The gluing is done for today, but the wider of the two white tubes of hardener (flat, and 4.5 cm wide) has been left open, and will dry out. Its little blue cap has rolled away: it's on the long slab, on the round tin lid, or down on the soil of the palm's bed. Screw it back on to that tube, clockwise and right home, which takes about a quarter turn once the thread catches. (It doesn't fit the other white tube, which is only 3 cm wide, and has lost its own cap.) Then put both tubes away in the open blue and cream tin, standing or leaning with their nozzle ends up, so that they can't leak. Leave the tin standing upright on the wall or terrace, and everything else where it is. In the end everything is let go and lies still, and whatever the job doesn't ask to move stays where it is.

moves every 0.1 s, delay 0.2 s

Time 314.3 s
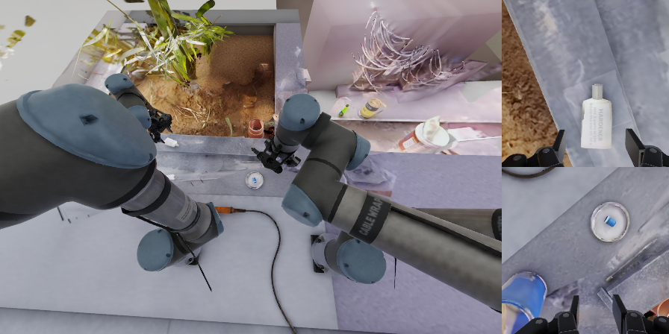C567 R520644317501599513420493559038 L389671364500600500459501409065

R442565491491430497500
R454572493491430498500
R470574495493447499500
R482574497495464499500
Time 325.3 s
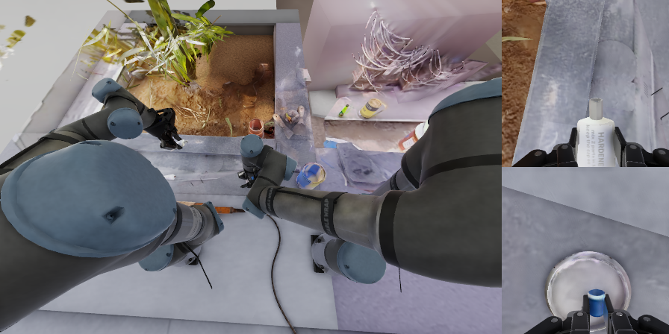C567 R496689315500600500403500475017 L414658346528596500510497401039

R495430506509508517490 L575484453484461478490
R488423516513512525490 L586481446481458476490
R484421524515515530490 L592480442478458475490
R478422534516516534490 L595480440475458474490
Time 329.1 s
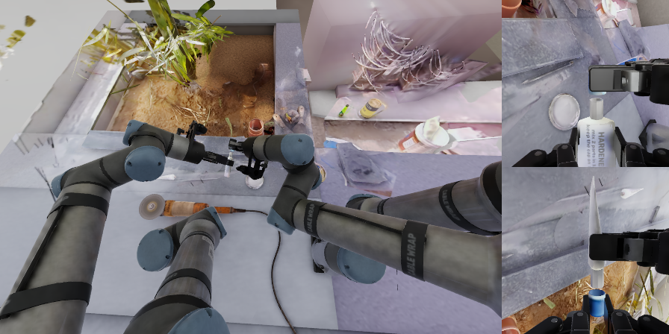C567 R476637329438566542426433495017 L475643315574568501562434458039

R500501497
R499501497
R499501497
R499501497
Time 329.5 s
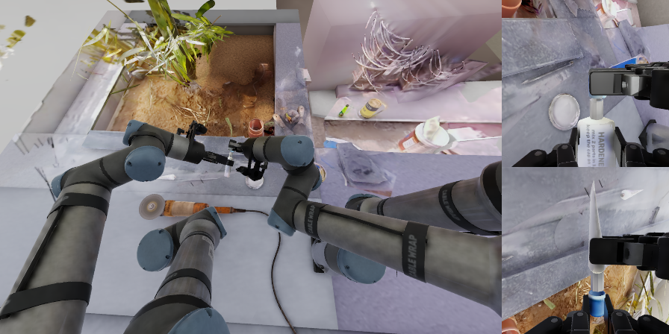C567 R476637328438566542426433495017 L475643315574568501562433458039

R499501497
R499501496
R499501496
R499501496
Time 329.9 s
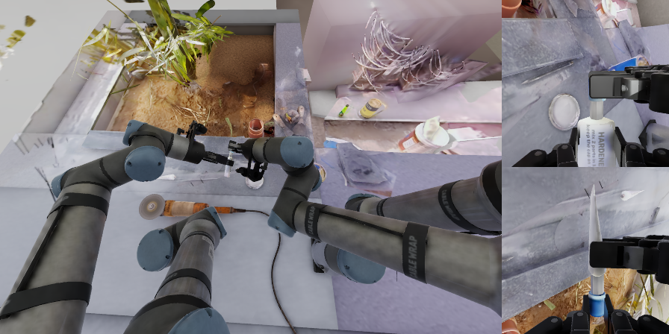C567 R476638328438566542425433495017 L475643315574568501562433458039

R499501496
R499501496
R499501496
R499501496
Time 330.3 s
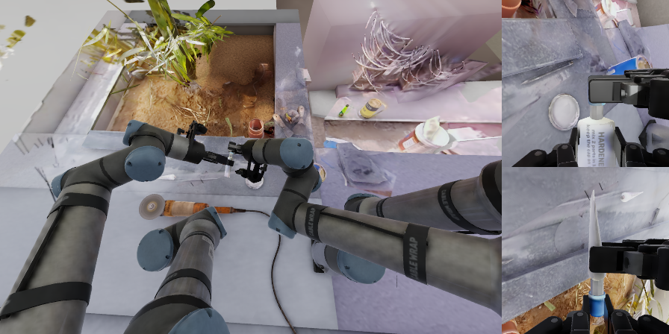C567 R476638327438566542425434495017 L475643315574568501562433458039

R499501497
R499501497
R499501497
R499501497
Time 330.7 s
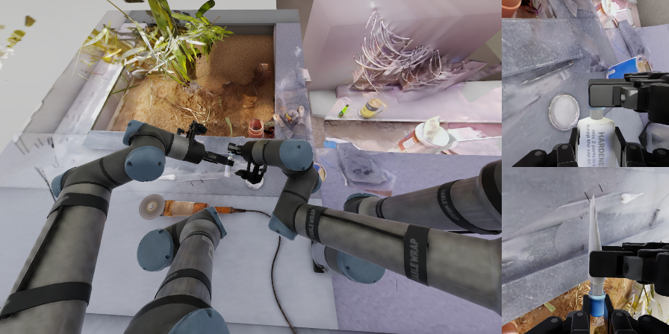C567 R476638326438566542426433495017 L475643315574568501562433458039

R499501497
R500501498
hold
hold
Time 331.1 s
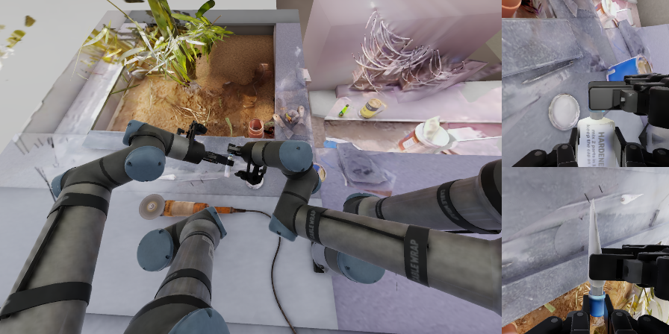C567 R475639325438566542426433495017 L475643315574568501562433458039

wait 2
R500500500500500500514
R500499500500500500513
R500499500500500500513
R500499500500500500513
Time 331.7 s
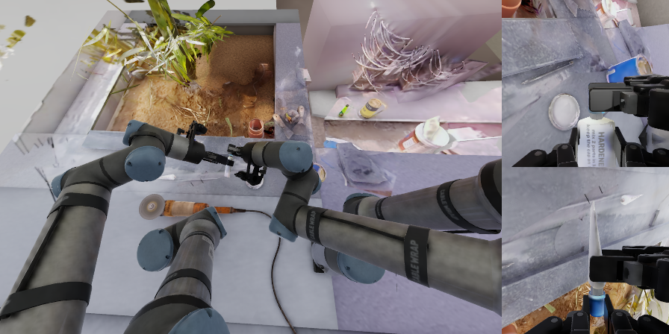C567 R475639325438566542426433495017 L475643315574568501562433458039

R500500500500500500510 L499501503509508500490
L497503507519516501490
L494505511530526502490
L492507515539534503490
